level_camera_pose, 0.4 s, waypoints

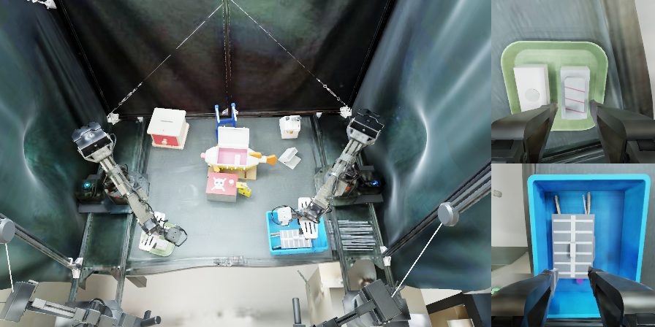R 220 1196 461, -17 99 -1, -6 0 100, 30. L -341 1296 447, -2 100 -3, -25 -4 -97, 37. Camera 1340, 1 85 53, 100 -1 0
R555799365483599499494500600030 L415824362498600497475496403037

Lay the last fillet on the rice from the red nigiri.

L420810368499600497463497407038
